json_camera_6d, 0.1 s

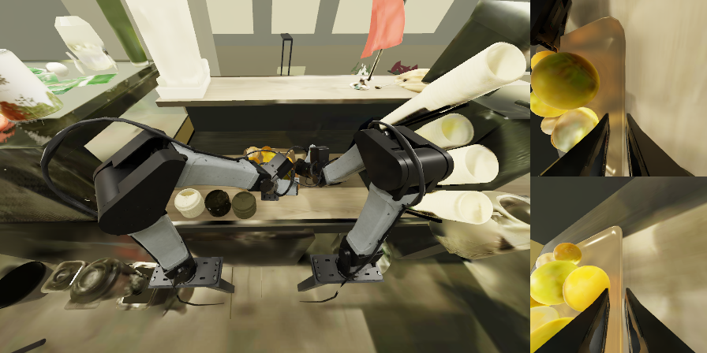R 150 -51 730, -32 -22 92, 88 30 38, 23. L 34 50 626, 19 17 97, -2 99 -17, 23. Camera 553, 0 -65 -76
{"right": {"position": [0.150, -0.051, 0.730], "rotation": [0.363, -0.927, -0.098, 0.876, 0.303, 0.375], "gripper": 0.023}, "left": {"position": [0.034, 0.050, 0.626], "rotation": [0.982, -0.014, -0.187, -0.017, 0.986, -0.166], "gripper": 0.023}}

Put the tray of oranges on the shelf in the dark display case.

{"right": {"position": [0.150, -0.046, 0.737], "rotation": [0.372, -0.922, -0.109, 0.881, 0.314, 0.353], "gripper": 0.017}, "left": {"position": [0.022, 0.063, 0.640], "rotation": [0.985, -0.018, -0.169, -0.016, 0.979, -0.201], "gripper": 0.017}}
